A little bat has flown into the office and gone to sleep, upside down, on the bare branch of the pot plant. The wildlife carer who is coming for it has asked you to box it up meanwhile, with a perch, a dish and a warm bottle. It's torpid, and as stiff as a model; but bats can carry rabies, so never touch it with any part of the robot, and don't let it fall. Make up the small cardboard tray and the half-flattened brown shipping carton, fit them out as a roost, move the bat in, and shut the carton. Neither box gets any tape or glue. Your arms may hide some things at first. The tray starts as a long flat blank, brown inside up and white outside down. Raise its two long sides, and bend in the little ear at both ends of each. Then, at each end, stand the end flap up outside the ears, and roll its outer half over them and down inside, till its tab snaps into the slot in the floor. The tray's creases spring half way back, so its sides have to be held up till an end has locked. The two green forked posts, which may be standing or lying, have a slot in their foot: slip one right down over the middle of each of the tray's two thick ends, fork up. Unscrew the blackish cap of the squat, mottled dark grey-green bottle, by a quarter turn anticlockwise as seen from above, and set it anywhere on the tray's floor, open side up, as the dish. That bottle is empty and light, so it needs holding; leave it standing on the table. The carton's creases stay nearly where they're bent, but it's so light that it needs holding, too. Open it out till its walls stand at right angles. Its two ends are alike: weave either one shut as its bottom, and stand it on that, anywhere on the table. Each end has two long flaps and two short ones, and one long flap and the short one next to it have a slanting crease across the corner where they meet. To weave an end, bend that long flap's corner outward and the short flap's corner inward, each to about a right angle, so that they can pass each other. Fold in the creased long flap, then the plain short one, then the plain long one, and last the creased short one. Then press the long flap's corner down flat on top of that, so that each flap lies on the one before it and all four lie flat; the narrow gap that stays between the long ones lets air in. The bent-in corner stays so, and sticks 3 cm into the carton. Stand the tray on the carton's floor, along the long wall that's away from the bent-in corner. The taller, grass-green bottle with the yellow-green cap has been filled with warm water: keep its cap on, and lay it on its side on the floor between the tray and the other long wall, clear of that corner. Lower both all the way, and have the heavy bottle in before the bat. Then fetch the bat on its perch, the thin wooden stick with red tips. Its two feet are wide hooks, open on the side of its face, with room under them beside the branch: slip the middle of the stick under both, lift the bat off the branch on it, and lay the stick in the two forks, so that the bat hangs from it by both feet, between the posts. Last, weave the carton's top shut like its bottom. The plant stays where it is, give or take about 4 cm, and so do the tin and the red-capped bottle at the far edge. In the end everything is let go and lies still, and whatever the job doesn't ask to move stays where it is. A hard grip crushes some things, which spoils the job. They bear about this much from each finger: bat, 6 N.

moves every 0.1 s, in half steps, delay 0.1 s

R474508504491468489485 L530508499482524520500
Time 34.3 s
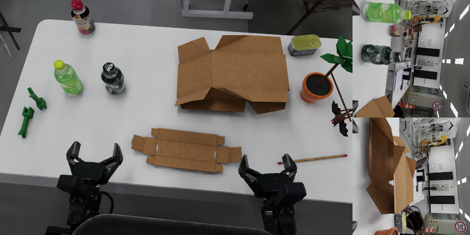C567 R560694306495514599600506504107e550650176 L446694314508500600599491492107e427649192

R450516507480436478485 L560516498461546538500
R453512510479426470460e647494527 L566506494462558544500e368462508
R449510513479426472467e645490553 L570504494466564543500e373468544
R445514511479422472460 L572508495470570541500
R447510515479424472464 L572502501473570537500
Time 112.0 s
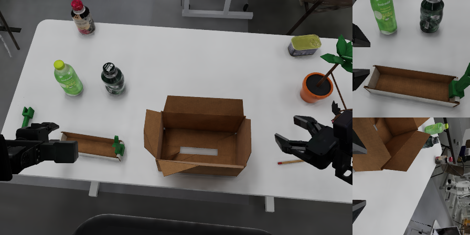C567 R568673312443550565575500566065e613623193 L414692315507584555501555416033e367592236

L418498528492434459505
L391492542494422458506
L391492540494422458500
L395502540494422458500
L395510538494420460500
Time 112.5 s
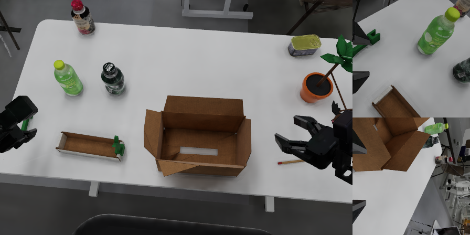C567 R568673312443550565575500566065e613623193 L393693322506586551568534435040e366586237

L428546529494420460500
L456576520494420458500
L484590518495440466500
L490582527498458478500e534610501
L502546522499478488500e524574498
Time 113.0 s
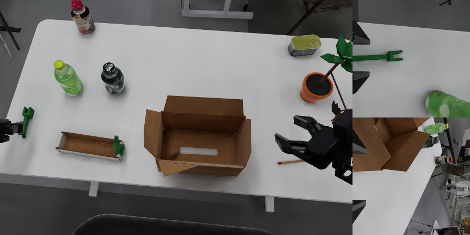C567 R568673312443550565575500566065e613623193 L379707328502588548599504489040e369599238

L502520502499492494500
hold
hold
hold
hold
hold
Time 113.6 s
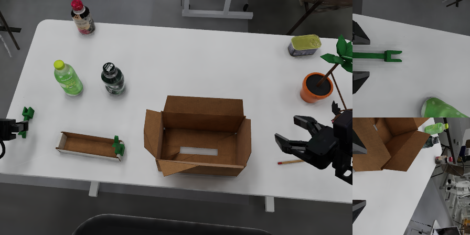C567 R568673312443550565575500566065e613623193 L379711329502588548600500496040e372608238

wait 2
L497518510
L494538523
L502550526500500498494
L509550529500500498494
L510530517500498498475
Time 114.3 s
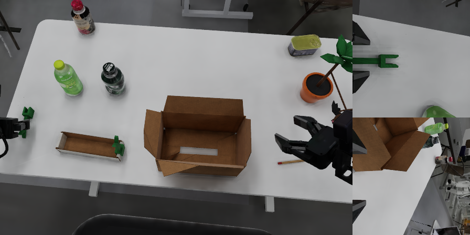C567 R568673312443550565575500566065e613623193 L377719333502587548600500495037e376614241

L511508509500498498478
L502500502500500500486
hold
hold
hold
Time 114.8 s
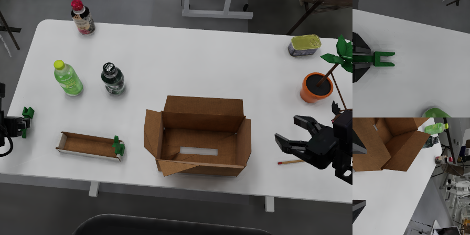C567 R568673312443550565575500566065e613623193 L378721335502587548600499496014e378617243

hold
L502502500500500500486
L500500500500500500486
L500500500500500500491
L500500500500500500491
L500500500500500500491
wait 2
L504470498503512508491
L508442497505526514491
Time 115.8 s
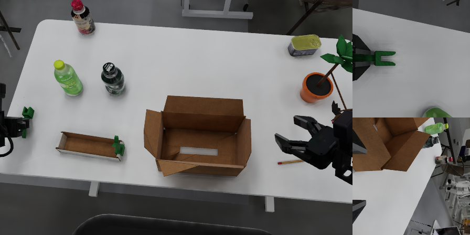C567 R568673312443550565575500566065e613623193 L379720335502587549600500494010e378616242

L515448493511550527491
L523470484514570539491
L533488471514574543491
L532490473514572545491
L534490473514570547491
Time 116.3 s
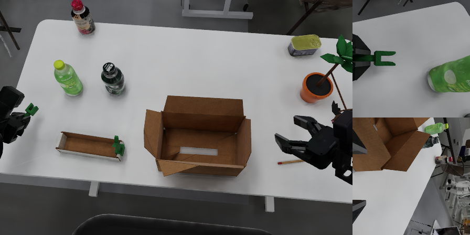C567 R568673312443550565575500566065e613623193 L383710333504581558579534448010e372606239

L536488475516570547491
L534488477517568549491
L532488477517566551491
L534486479517564553491
L532486479519562554491
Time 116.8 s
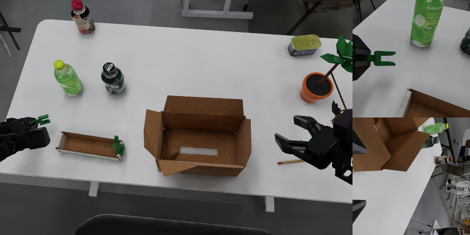C567 R568673312443550565575500566065e613623193 L392707328507574567510567426010e369601237

L534486481521560556491
L532486479519558556491
L534488477519556558491
L530488479522556560491
L534490477520554560491
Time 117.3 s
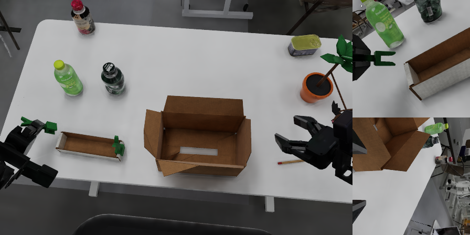C567 R568673312443550565575500566065e613623193 L400702325510563577437564456010e368600235

L532490477520550562491
L532488479522548564491
L530488481524548566491
L525500486521540556491
L521512488517532549491
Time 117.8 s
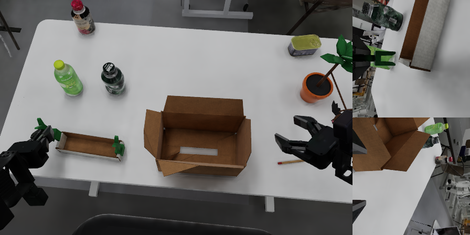C567 R568673312443550565575500566065e613623193 L408699319513553584401516504010e369602234

L511510493508516525491
L502502500503502506491
L498498502
hold
hold
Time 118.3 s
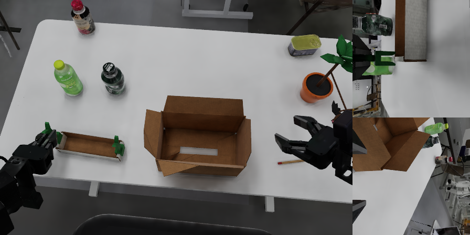C567 R568673312443550565575500566065e613623193 L410700318513551585401499515010e370604234

L500504500
L502508500
L502516498
L500522498
L500528498
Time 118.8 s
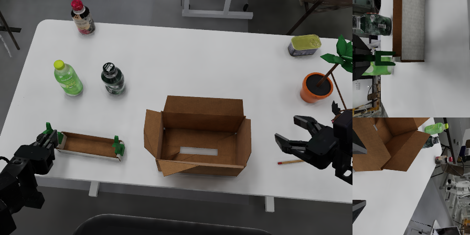C567 R568673312443550565575500566065e613623193 L410702318512550586401499515010e370606234

L502528498
L502526498
L502522498
L500512498
L500506498
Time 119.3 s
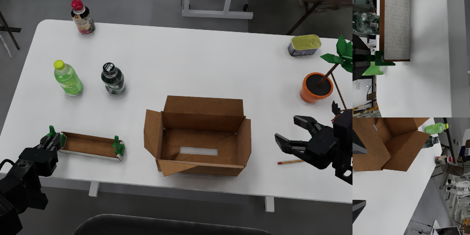C567 R568673312443550565575500566065e613623193 L410708318512550586401499515010e372611234

L500502498
hold
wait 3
L500502498500500500517
L500502498500500500517
L500500500500500500514
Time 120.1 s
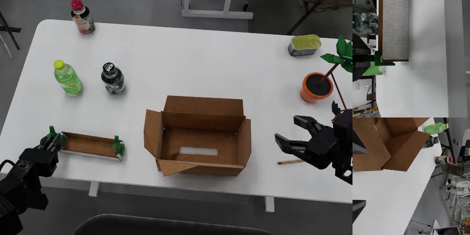C567 R568673312443550565575500566065e613623193 L410708318513550586401499515017e372611234

hold
hold
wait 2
L495472468499498494500
L492444436499496490500
L491434443495480462500
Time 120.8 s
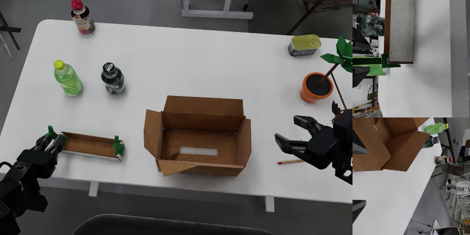C567 R568673312443550565575500566065e613623193 L410704315513549586401502514026e371608234

L495428468490466435500
L508422495491462426500
L515422511491462426500
L535440535493462424513
L547458554493464424513
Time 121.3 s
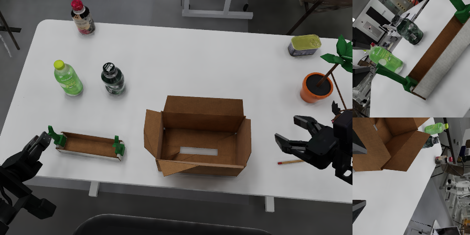C567 R568673312443550565575500566065e613623193 L411687311515548587421558481028e367596232

L558472567493464422519
L561480573495464422513
L565486572495466422518
L561488573493466420513
L555488575493466420518
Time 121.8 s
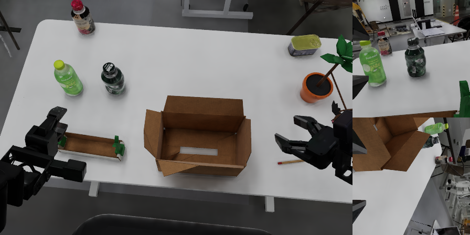C567 R568673312443550565575500566065e613623193 L425683326518545588488589457055e369602235

L553488575493466422512
L553492573491468423518
L553492571491468421512e542582496
L548506568489468421518e553594491
L547526558487468419513
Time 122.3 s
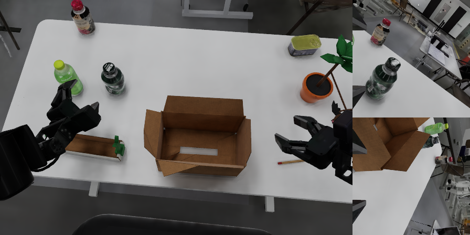C567 R568673312443550565575500566065e613623193 L439682344522538590561566457080e377618237

L532556539485468419517
L518572522485470419511
L505586506486476437507
L500584502488480453500
L500550500494488474500
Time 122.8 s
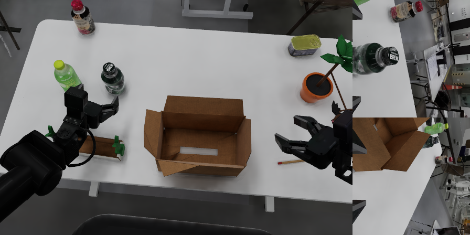C567 R568673312443550565575500566065e613623193 L445696352524534591596507472100e393637234

L500516500497496492500
hold
hold
hold
hold
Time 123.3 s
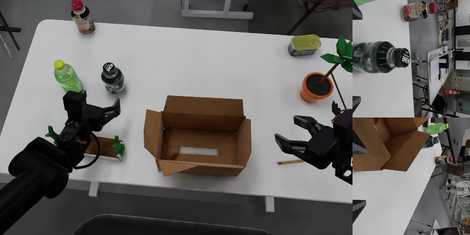C567 R568673312443550565575500566065e613623193 L445701351524534591597500475100e398641234

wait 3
L504510526
L507520550
L514522563502500500494
L518520565502500500494
L520520566500498500490
L520518566502498500493
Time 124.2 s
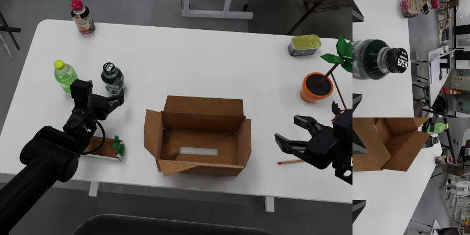C567 R568672312443550565575500566065e613623193 L446706364524535591597500475094e407644242

L516508541502500500460
L509500515500500500460
L502500502500500500472
L502504498500500500482
L502504498500500500482
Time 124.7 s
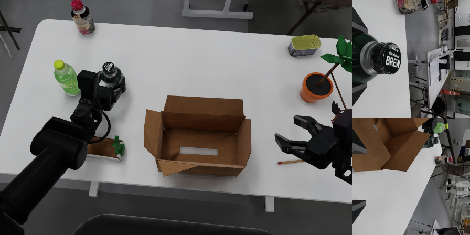C567 R568672312443550565575500566065e613623193 L449707371523534591597500475069e414644249

L502502498500500500482
L506464497503504506490
L510426497503506510490
L529410489517518529490
L550420477526528548490
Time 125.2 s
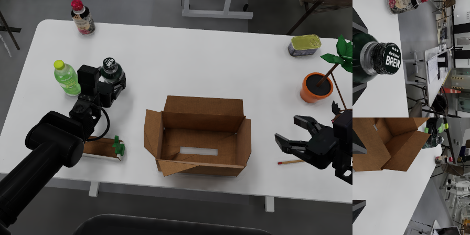C567 R568672312443550565575500566065e613623193 L451698370524533591596507472069e409642248

L567438468527532554490
L570434472529532554490
R463490511497504510500 L570430474529532552490
R426478523496508520500 L572430473529534552490
R387464535495510531500 L572430473531534553490e480474518
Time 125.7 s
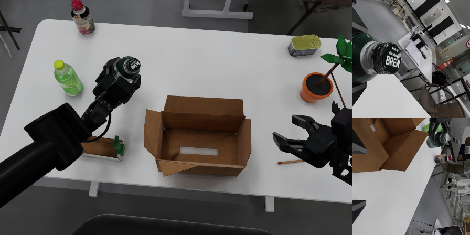C567 R564672313443550565576504564065e611625195 L467682363536525590568558456069e398635249

R375462540493512533500 L572428473531532553490e484474522
R369456540495512535500 L574430473529532552490
R369454540495512535500 L574428473529532552490
R369456540495512535500 L566432478526528548490
R369454540495512535500 L560438478524528542490
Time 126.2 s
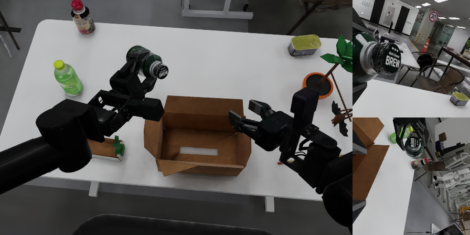C567 R535664323439538570579529553065e596641203 L485666356549524584518591463069e395628255

R369456538493512535500 L535462489514516523490
R371458538493512535500 L510484499507504505490
R390464530495510529500
R410470524494508525500
R449482515497504514500
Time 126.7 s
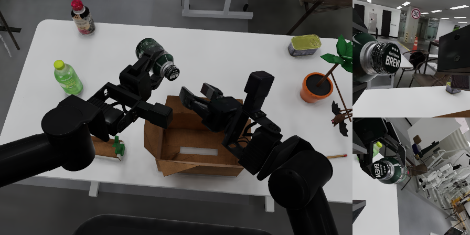C567 R507655332439527575574552542065e574652212 L491660353553525581501595470069e394625259

R476490504501500506500
R494496501
R494498501
R494498501
R494498501
R494498501
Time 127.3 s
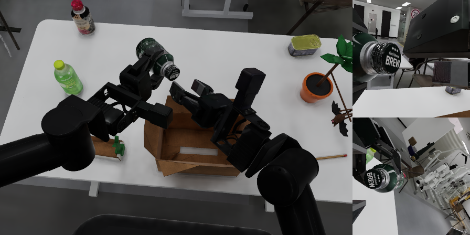C567 R503654333439524575573555541065e569653214 L491660353553525581501596470069e394625259

hold
hold
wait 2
R488506519496500504495
R473514539493502509495
R466514549493504511491
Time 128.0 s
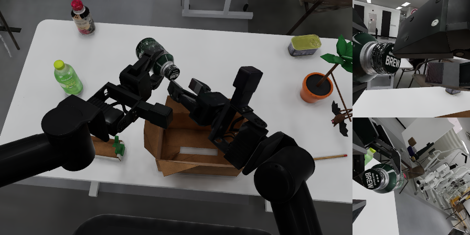C567 R501655335439524575572557540063e567653216 L491660353553525581501596470068e394625259

R466514549493502509493e493488551
R481508530496500504465e511488535
R499506510500500498468
R506504499500500498479
R502500498500500500488
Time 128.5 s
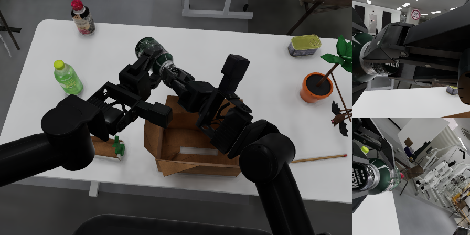C567 R496657343439524576569563536037e565651224 L490660354553524581501596471068e394625259

R502500498500500500488
R502500498500500500489
R502500498525490470490
R500500498549480439490
R500500498559476424490
R498500498563474422490
R498500498563474422490
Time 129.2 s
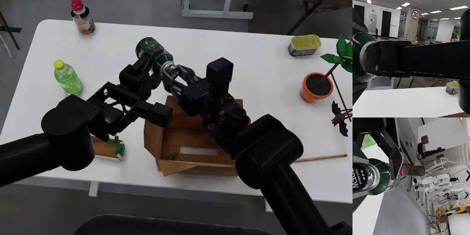C567 R497657343440524576580513559037e575647227 L491660354553524581501596471068e394625259

R498500498563474422490
R498500496559474424490
R498498496556474427490
R497498494552478435490
R499498494549480441490
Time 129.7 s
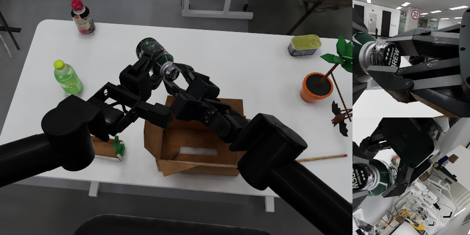C567 R497657343440524576545432557037e588637235 L491660353553525581501596470068e394625259

R510494481525488468490
R519490470505496491490
R525488464
R529490467
R525494484
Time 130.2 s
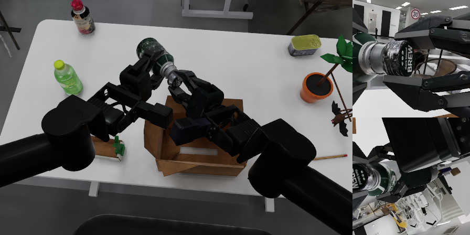C567 R500655336438524575526416548037e595632235 L491660353554525581501596470068e394625259

R512496497
R506498503
R507498505
R507498505
R509498505
R506500503
R504502502
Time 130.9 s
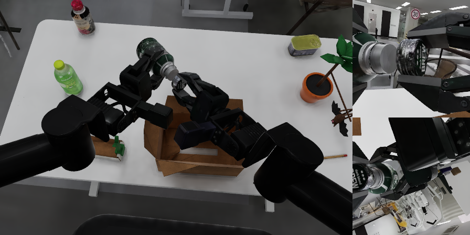C567 R502654335439524575526416548037e598631233 L491660353554525581501596470068e394625259

hold
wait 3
R494492476478480524490 L473524513488488477490
R486482453456458548490 L446550523476474456490
R498476454451456553490 L424576527469468449490
R496478454451456553490 L426580525469468445490
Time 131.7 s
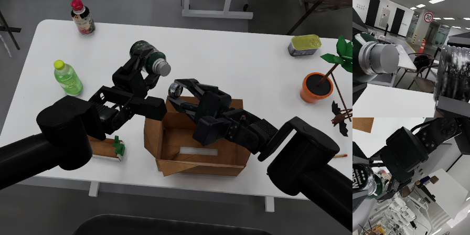C567 R499652327420522555531436570037e599631232 L484665357549522584525589462068e395628256

R492480453449456555490 L422582527469466445490
R481478451449456557490 L424580527469466445490
R475478448449454557490 L424580525469466445490
R475478448449454555490 L422578527469464443490
R481486470471474533490 L424578525469464443490
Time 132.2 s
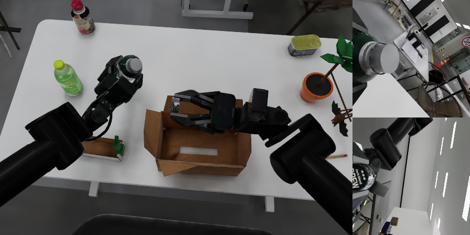C567 R498646313401491511512491599037e593635234 L465684364535525590575550457068e400636249

R485498491493494509490 L426578525469466445490
R490496499 L436580522471470450490
R492494499 L446578519476472454490e560530498
R492494497 L471566511487484473490e555524505
R490494497 L490554501495494492490
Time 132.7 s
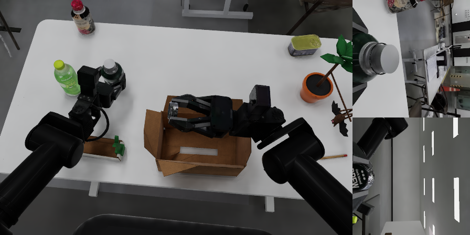C567 R497646311402484506507500600037e590637234 L449703370525533591596502473068e411643247

R492494499 L502530500498498500514
R496496498 L504508502500500500507
L502504498
hold
hold
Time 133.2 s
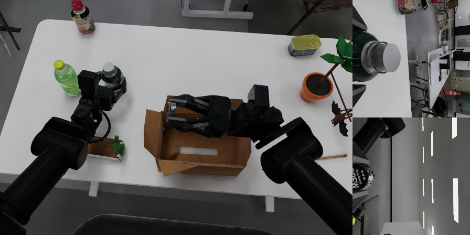C567 R496645311402483506506500600037e589637235 L449708371523534591597500475075e416645249

hold
L502502498500500500515
L500502498500500500515
L500502498500500500511
hold
hold
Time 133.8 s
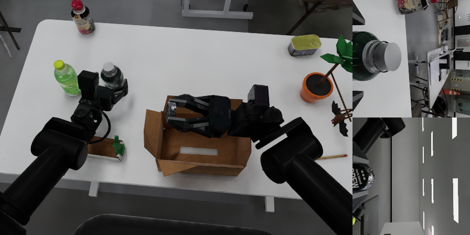C567 R496645311402483506506500600037e589637235 L449708370524534591597500475090e415645248

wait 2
L493472465
L483444429
L496426410523524514500
L520422410545546528500
L542432414551556535500
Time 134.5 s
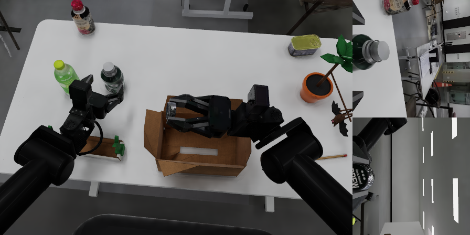C567 R496645311402483506506500600037e589637235 L449694358532524592593510465090e402642238

L553430423553558535500
L554428431555556535500
L552426437558556537500
L555420441558556537488
L553416445559556535488
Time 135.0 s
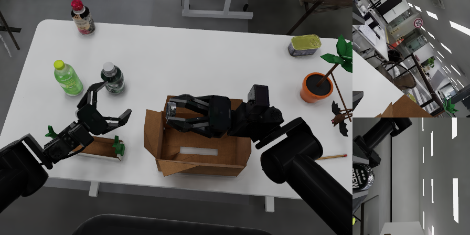C567 R496645311402483506506500600037e589637235 L465675337574499568554562443089e393636238

L553412445559556533483e486468541
L553410447559556533490
L555404445561556533486
L557402447563558534490
L566412450561556531492
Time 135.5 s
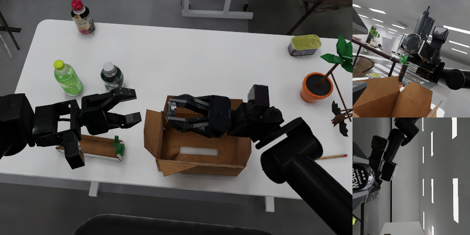C567 R496645311402483506506500600037e589637235 L481657319598504519502595470066e389628248

L574420457557552527500
L576454475534528515500
L572480493512508501500
L540502494500502500479
L514496497500502500479
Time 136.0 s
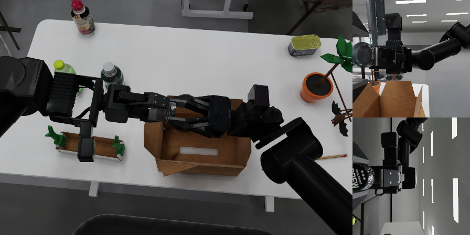C567 R496645311402483506506500600037e589637235 L497646311598518494482598502057e393624259

L500492504502500498486
L500496502
hold
hold
hold
